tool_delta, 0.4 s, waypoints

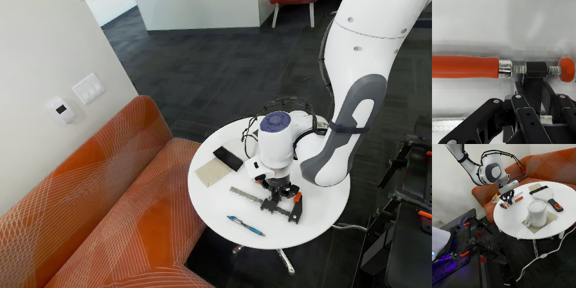R 73 700 380, 1 100 0, 82 -1 -57, 25. Camera 718, -15 72 68, 98 20 0

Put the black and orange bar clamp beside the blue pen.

R492487502502499498475
